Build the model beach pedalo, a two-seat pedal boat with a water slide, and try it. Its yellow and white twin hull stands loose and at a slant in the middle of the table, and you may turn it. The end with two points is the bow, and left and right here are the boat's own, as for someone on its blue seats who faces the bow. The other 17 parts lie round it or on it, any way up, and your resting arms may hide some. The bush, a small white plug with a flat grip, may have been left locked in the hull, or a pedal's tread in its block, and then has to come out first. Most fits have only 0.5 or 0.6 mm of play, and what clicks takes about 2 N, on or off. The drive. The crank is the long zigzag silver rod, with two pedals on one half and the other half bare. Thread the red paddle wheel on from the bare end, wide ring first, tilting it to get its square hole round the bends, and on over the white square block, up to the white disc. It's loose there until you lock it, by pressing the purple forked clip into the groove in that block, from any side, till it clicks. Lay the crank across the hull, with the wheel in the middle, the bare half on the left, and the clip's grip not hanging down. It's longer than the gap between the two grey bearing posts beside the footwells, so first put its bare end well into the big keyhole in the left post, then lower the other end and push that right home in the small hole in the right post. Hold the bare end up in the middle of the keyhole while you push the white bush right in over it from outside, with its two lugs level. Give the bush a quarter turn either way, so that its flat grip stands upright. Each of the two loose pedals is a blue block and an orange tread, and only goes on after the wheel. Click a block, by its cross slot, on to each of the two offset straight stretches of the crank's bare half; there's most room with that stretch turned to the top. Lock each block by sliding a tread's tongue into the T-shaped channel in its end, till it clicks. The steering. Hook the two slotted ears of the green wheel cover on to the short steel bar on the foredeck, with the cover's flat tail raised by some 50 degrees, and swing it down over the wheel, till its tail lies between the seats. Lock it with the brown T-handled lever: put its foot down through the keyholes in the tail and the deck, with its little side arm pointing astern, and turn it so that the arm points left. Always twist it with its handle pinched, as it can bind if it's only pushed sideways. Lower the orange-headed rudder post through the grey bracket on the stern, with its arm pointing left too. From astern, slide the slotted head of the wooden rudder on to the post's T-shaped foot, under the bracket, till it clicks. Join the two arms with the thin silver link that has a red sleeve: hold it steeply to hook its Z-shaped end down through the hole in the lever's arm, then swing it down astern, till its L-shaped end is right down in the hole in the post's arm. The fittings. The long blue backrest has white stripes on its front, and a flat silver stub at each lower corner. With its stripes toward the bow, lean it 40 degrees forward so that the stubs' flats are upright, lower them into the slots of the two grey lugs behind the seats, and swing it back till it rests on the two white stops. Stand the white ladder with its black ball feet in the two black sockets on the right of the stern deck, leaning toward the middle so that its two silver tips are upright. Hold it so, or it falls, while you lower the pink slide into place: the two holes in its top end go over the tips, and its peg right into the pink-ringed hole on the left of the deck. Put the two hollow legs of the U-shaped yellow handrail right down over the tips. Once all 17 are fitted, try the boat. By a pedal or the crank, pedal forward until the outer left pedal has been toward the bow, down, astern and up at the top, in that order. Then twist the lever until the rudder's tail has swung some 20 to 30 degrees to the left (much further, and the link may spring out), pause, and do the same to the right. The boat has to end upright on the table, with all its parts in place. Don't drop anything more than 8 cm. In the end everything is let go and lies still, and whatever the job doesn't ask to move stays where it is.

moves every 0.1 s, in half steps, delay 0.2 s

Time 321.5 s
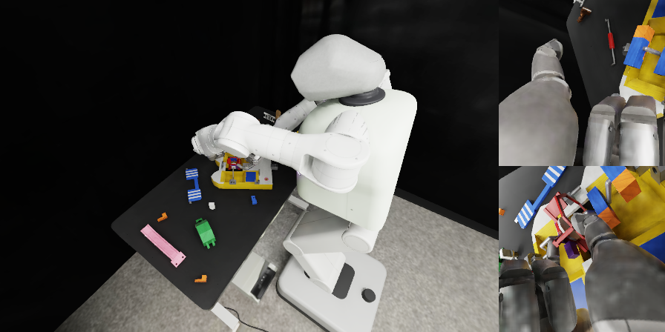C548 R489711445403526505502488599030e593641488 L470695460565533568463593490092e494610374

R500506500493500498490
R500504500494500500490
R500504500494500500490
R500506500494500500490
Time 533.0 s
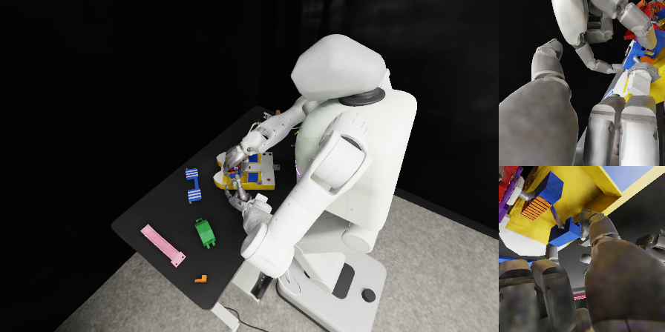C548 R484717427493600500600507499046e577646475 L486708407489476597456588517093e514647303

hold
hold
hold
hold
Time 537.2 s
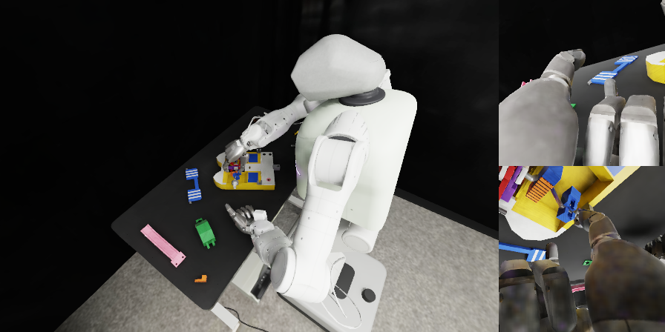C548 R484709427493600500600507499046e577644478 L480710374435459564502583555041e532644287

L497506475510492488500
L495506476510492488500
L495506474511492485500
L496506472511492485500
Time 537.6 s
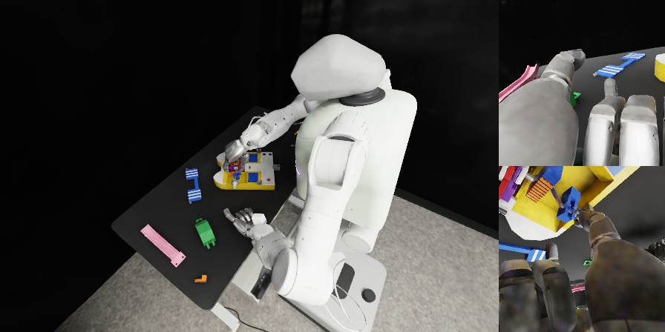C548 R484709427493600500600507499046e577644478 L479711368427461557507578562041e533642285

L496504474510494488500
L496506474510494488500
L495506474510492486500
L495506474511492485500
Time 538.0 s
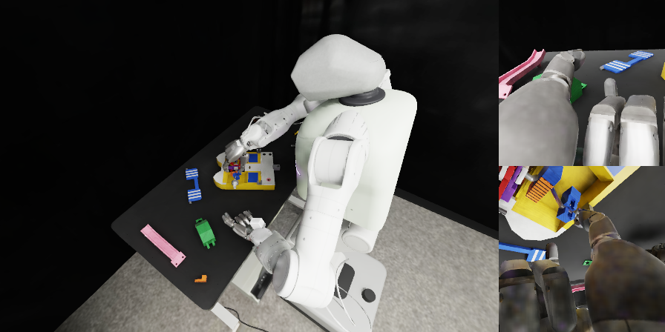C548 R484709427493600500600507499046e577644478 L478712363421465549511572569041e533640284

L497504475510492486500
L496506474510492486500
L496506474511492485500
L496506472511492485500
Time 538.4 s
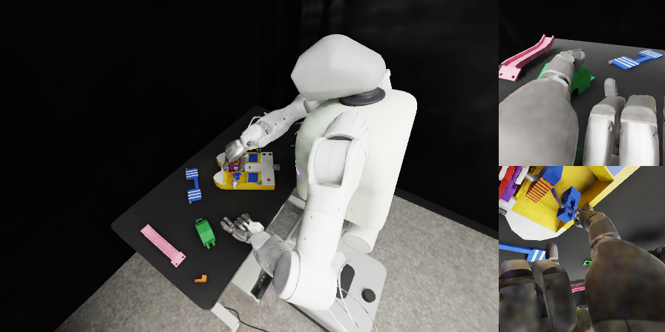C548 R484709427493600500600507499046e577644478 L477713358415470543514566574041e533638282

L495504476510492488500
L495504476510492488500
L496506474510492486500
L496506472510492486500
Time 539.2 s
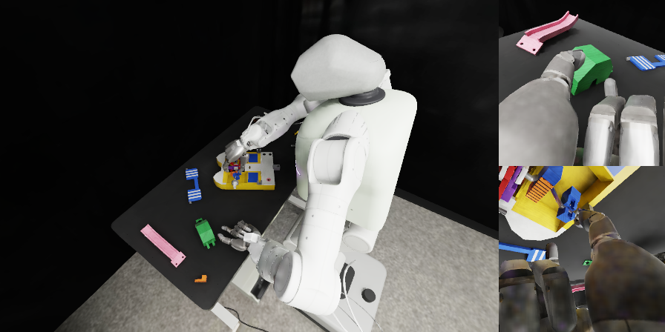C548 R484709427493600500600507499046e577644478 L475715346405484527517548586041e533633279

L496506474510494486500
L495506476510494486500
L495508474510492486500
L496508474511492485500
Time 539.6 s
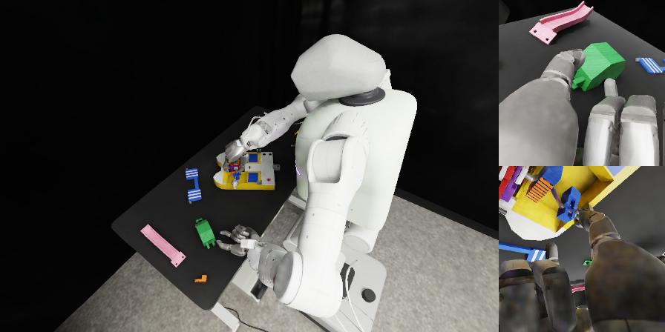C548 R484709427493600500600507499046e577644478 L474716342403491522516540590041e533631278

L497506475510492486500
L497506475510492486500
L496508474511492485500
L496508472511492485500
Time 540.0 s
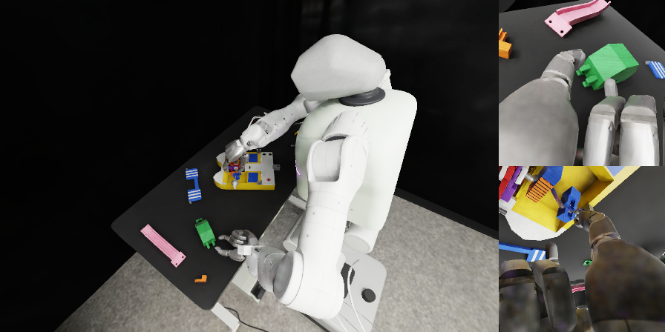C548 R484709427493600500600507499046e577644478 L473717336401500515514531594041e532628277

L496508474510494488500
L497508475510494488500e514496492
L496510474510492486500e517498494
L500512472511492483500
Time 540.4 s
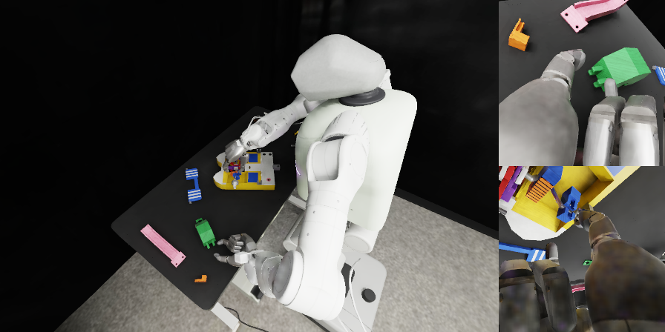C548 R484709427493600500600507499046e577644478 L472718331401509510512522597041e532626277

L497510475511492485500
L495510474510492488500
L496512474510492486500e525504493
L496512474510492486500e531506492
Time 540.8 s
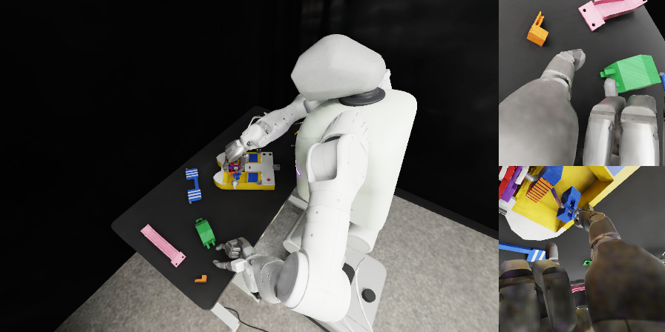C548 R484709427493600500600507499046e577644478 L471721325402520505507512599041e535625275

L500514472510492486500
L499506485507496491500
L499506487506496493500e528510496
L497508482507494491500e536514495
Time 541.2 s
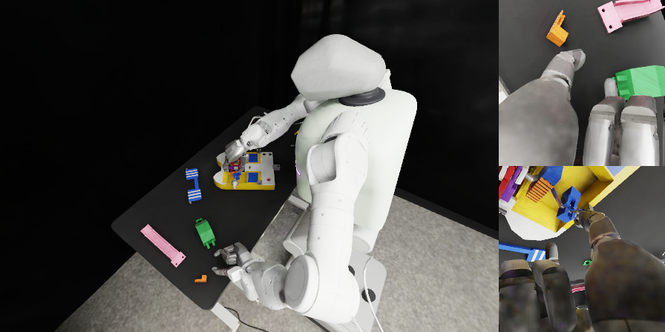C548 R484709427493600500600507499046e577644478 L470723320404528502504505600041e538625275

L500510478508494488500
L498508484507496491500
L499508485505496492500e530514499
L498506488505496492500e540520500
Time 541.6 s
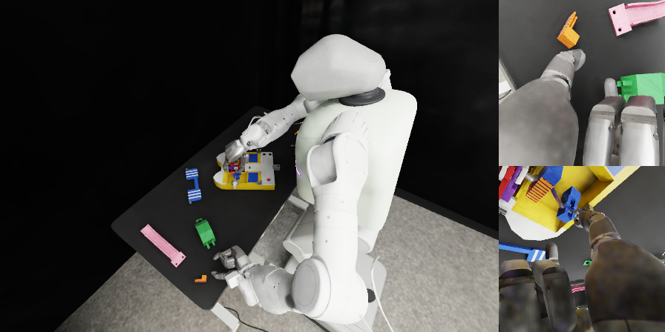C548 R484709427493600500600507499046e577644478 L469724317406534500500499600041e543627274

L502506489504496494500
L500504489504496494500
L498506490504496494500
L499506492504498494500e536522505
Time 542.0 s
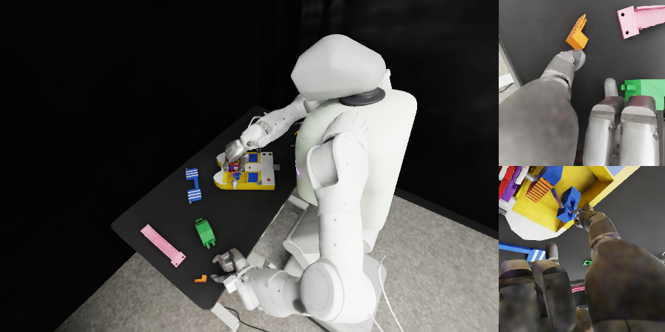C548 R484709427493600500600507499046e577644478 L469725315408538499498496600041e547630274

L499504492505498496500e545528506
L503506490503496497500
L500504494503498497500
L498502494502498495500e524516506
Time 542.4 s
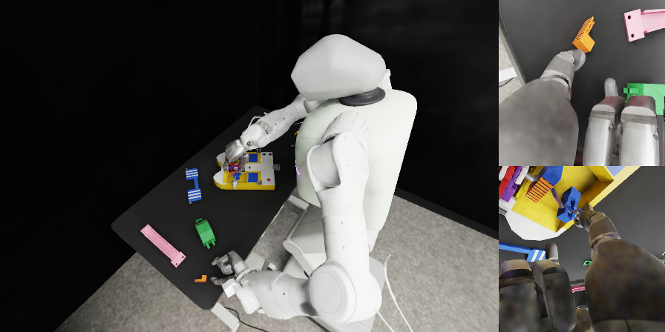C548 R484709427493600500600507499047e577644478 L469726312409542499496493600041e553633275

L498502494502498495500e531522509
L502504493
L500504494503498497500
L500502496503498497500
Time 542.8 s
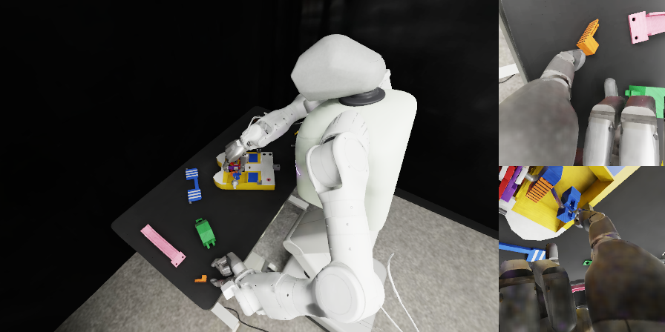C548 R484709427493600500600507499047e577644478 L468726311410544498494492600041e556635276

L500502494503498497500e523518510
L500504494503498497500e526524513
L500506496503496497500
L498504494503498497500
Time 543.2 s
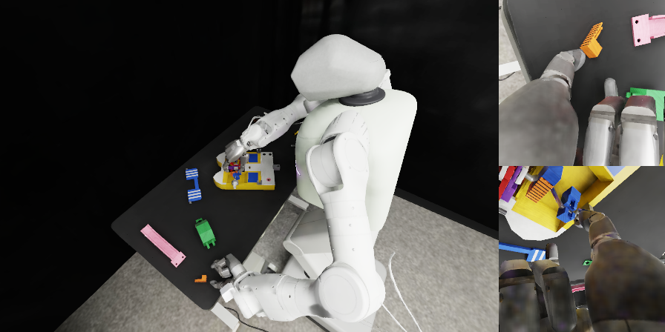C548 R484709427493600500600507499047e577644478 L468727310411546498493490599041e558637277

L499502496
Le514512508
Le515512507
hold
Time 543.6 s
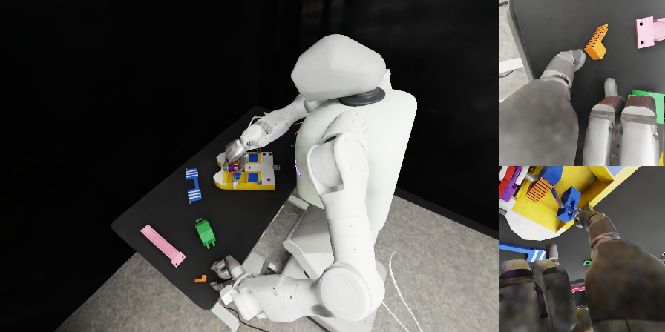C548 R484709427493600500600507499047e577644478 L468727309412547498492489599041e559639278

hold
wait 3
L493504498501498497489
L489508498501498497489
L485506499
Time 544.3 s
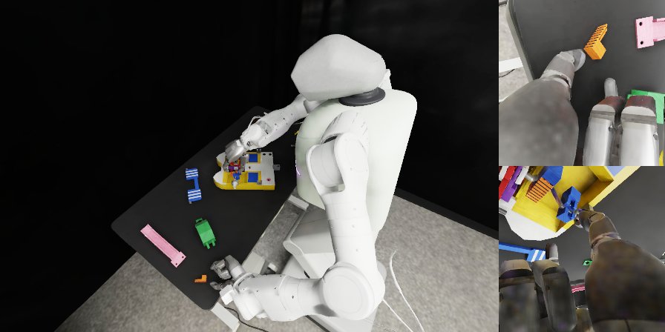C548 R484709427493600500600507499047e577644478 L468728309412548497491489599034e561641279

L487506499e501522515
L487506499502500499500e504524516
L489508500
L489504500
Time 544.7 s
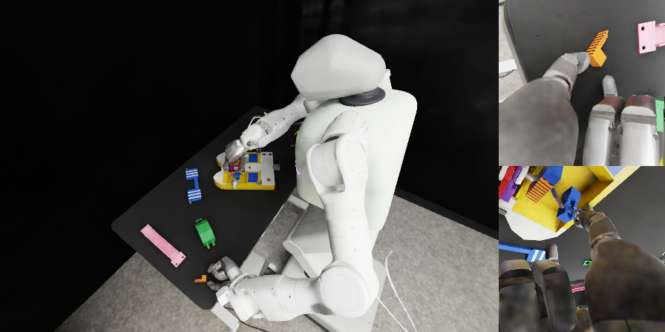C548 R484709427493600500600507499047e577644478 L465729308413549498490488599029e560643281

L491504499
L491504499
L496502500
L496502500
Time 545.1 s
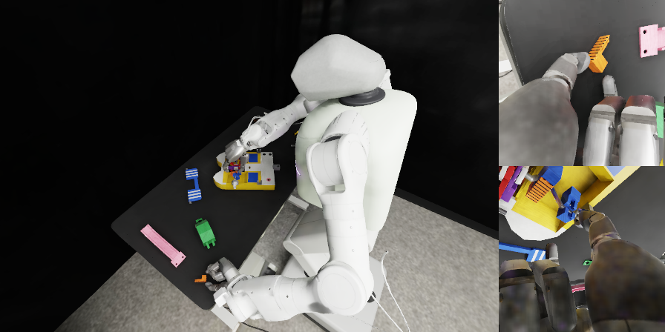C548 R484709427493600500600507499047e577644478 L463730308413549497490488599029e559645282

L494504500502500499500e501512508
L494502500e502512510
L496502501
L494504500
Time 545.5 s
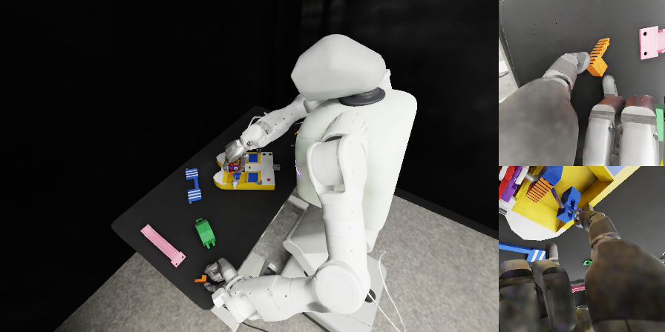C548 R484709427493600500600507499047e577644478 L462731308413549498490487599029e558646283

L494504500
L494502500
L494502500
L494504500
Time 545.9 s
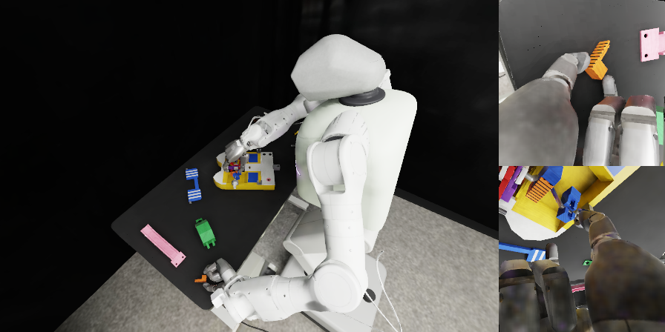C548 R484709427493600500600507499047e577644478 L461732308413549498490487599029e557648284

L496502501
L498502501500500500493
L498504501500500500493
hold
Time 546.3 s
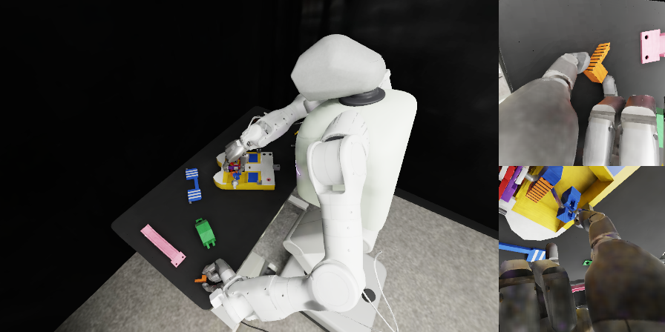C548 R484709427493600500600507499047e577644478 L460732308413549498490487599026e556648284

hold
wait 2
L502500499500500500491
L500500500500500500491
hold
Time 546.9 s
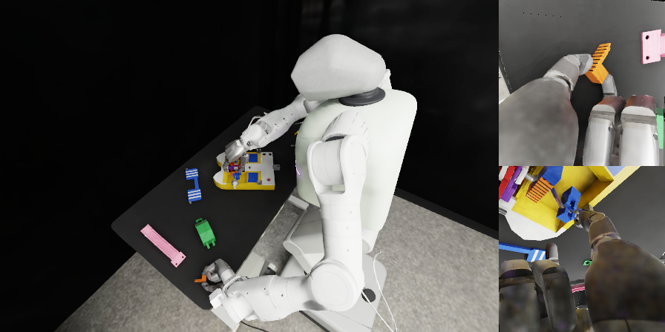C548 R484709427493600500600507499047e577644478 L460732308413549498490487599019e556648284

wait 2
L502498499
L502494499
L500486500500500500491
L500480500500500500492
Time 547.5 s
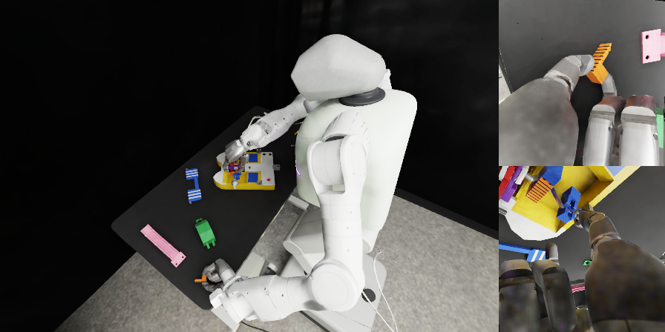C548 R484709427493600500600507499047e577644478 L460732308413549498490487599019e557648284

L500476500500500500492
L499474498
L499484498
L500496500
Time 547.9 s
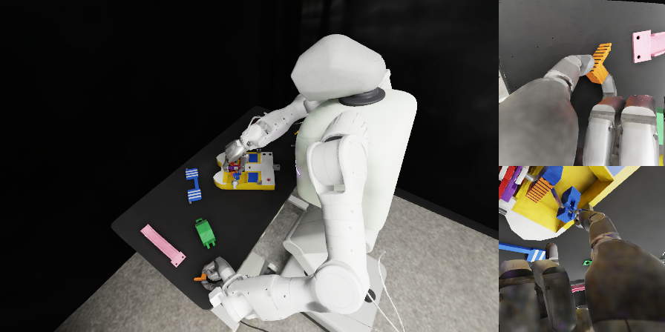C548 R484709427493600500600507499047e577644478 L460727308413549498490487599019e558646283

hold
hold
R500500500496502501540 L495494508499504503490
R502498499494504502540 L487488518498508505490
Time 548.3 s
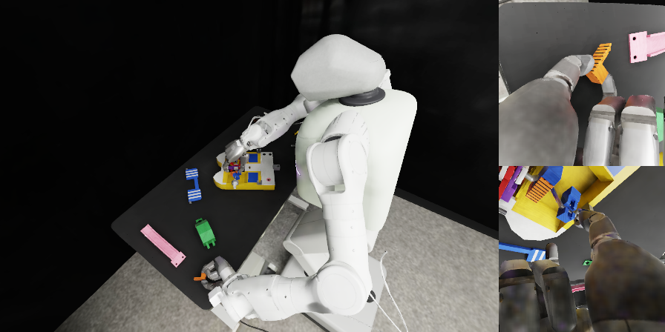C548 R484709427493600500600507499047e577644478 L460727308413549498490487599019e558645282

R503498501493506503527 L485486523498508505490
R502500499491508504510 L487486522498508505490
R502500499493508503505 L487488522498510505490
R502498499493506503500 L485488523498510505490
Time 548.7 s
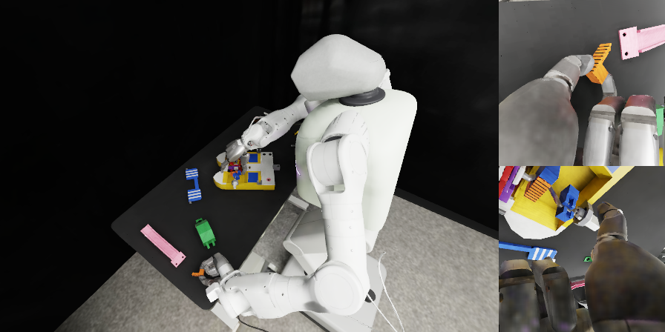C548 R484708427491600496599509494091e579645478 L457724312411546502497489599019e556645282

R500498500491506505500 L485486523498508505490
R500500500494504502500 L491490516499506503490
R502500499494504502500 L490490514499506503490
R502498499493506503500 L488488519498508505490
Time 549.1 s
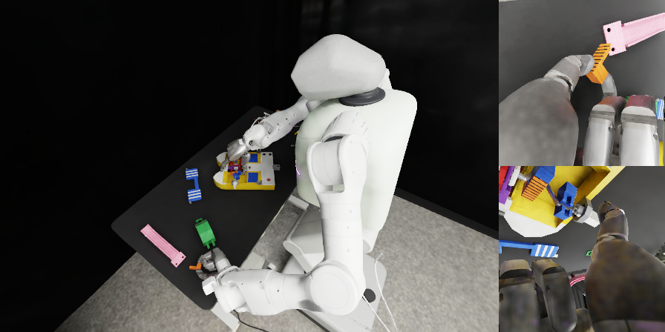C548 R485708426489599492599510490092e581646478 L455722316410544507503490599019e554645282

R502500499491508504500 L488486524498510505490
R502500499491508504500 L487486522498510505490
R502500499493506503500 L487486522498510505490
R502498499493506503500 L487486522498510505490
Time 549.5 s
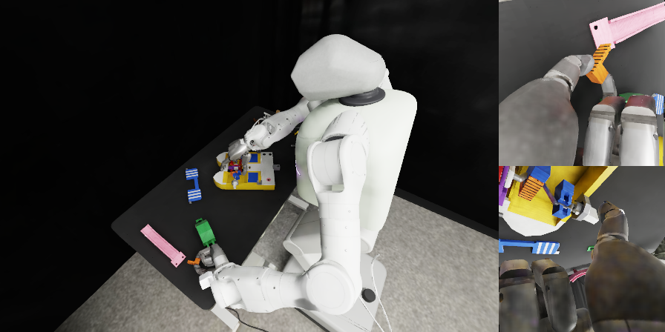C548 R485708426486598486598512485092e583648479 L452720321410541512510492599019e552645282

R502498499491506504500 L488486524498510505490
R503500501494506502500 L491492516497506503490
R502500499494506502500 L491490516497506503490
R500498500493506503500 L491488521498508505490
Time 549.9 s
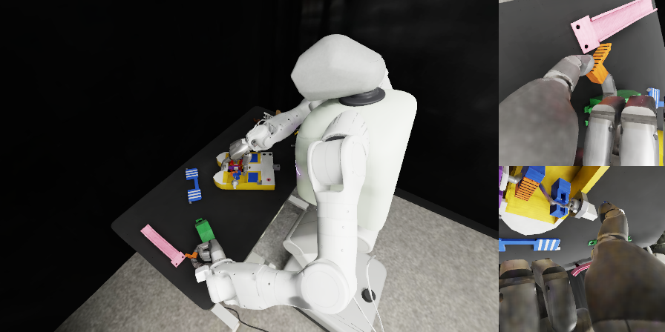C548 R485708426483597483597513480092e585649479 L450717325409538517516494599019e549644282

R502498499491506504500 L490486523498510505490
R502498499491508505500e519518495 L490486523498510505490e480490497
R502500499491508504500e519518493 L488484524496510506490
R502502499491506504500 L487484522496508506490
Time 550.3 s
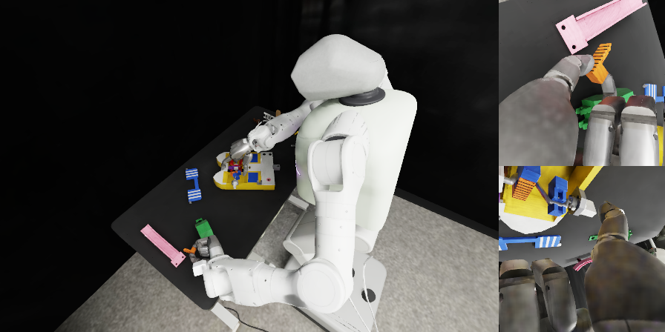C548 R485707426480596478596514476092e587650479 L448715329409536521522496598019e547644282

R502500499493506503500 L491488521498508505490
R502498499493506503500 L491488521498510505490
R502498499491508504500 L490486523496510506490
R503500501491508504500 L490484523497510508490
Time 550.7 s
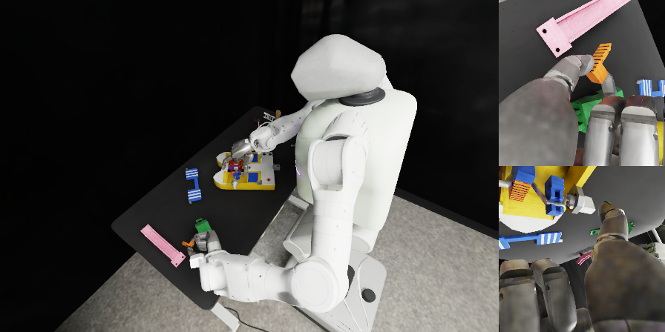C548 R486707425477594473594515470092e590653478 L446712334410533528529500596019e543643282

R502500499491508504500 L491484523497510508490
R502498499491508504500 L491484523496508506490
R502498499491508504500e520518490 L490486525496508506490
R503498501493506503500e517518489 L492490518498508505490
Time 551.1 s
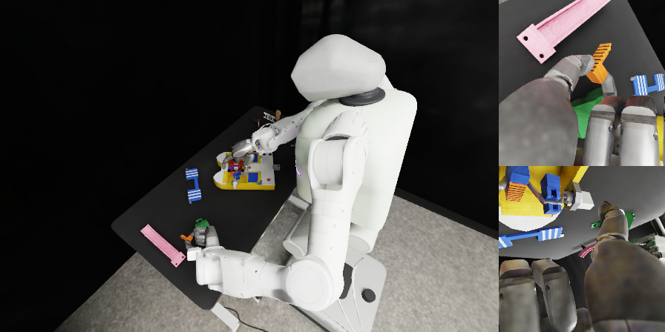C548 R486707425473591469592515464092e593655477 L444709339410529533536504593019e540642282

R504502499493504503500 L494488517498508505490e482488498
R502500499491506505500 L493486522496510506490e480486497
R502498499491508504500 L491482523494510507490
R502498499491508504500 L491484523494510507490
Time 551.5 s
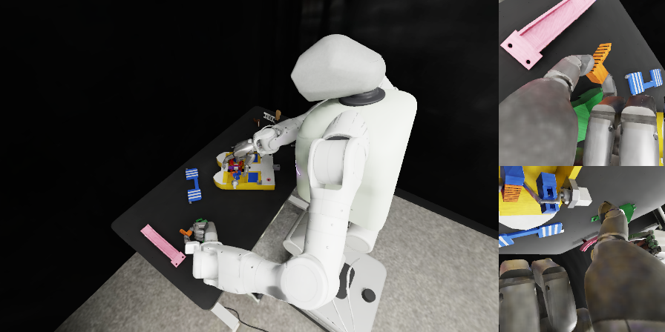C548 R487707425469588465590515459092e596658475 L443707343411527538541508591019e537641282

R502498499491508504500 L492486524497510508490
R503500501491508504500 L494486524497510508490
R503498501491508504500e520518486 L493484522494510507490
R502498499489510504500e521518483 L492484524494510507490
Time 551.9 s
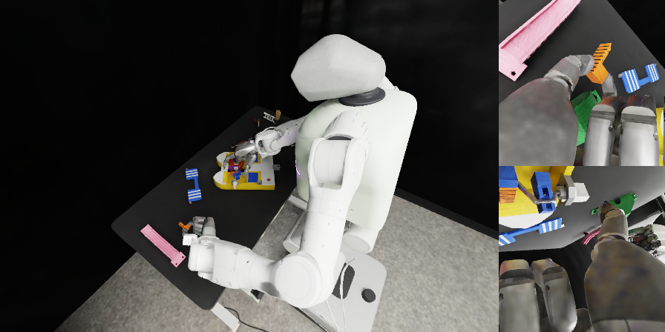C548 R487707425465585461587515454092e598659474 L441704347413524543547513587019e534640283

R505502496489508504500 L492484524495510508490
R502500499489508504500 L494486524495510508490e479486501
R502498499489510504500 L494484524494512507490e477484500
R502498499493506505500 L494486517496508506490
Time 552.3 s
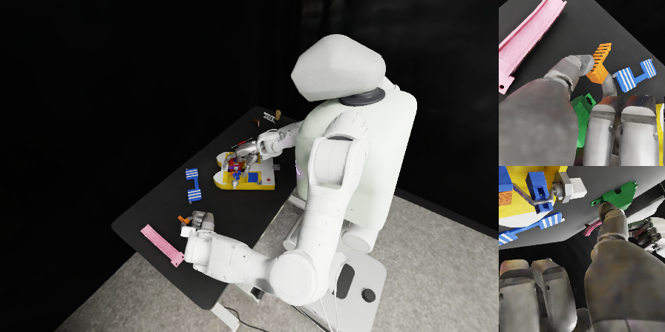C548 R487707425460581457584513447092e602662472 L440701353415521549553520582019e531639284

R502498499491506505500 L494488519496508506490
R503498501489510504500e519516482 L496488523492510507490
R504500499489510504500e519518478 L494484524493512509490
R503500497489510504500 L494486524493512509490
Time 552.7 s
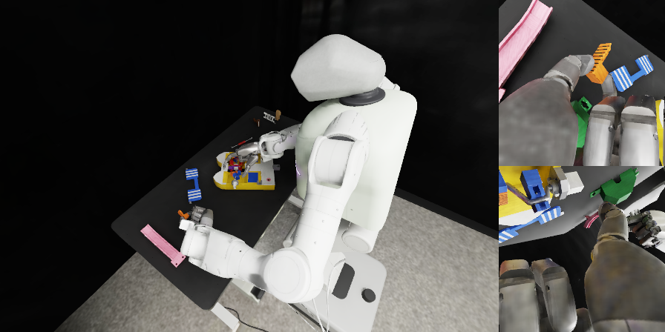C548 R488706425454576454580512441092e604664470 L439698357418520554557527577019e527637284

R502498499489508504500 L493486522493510509490e480486503
R504498499487510505500 L494486524493510509490e477484502
R504498499487510505500 L492484524491510510490
R504500499487510505500 L492484524489512511490
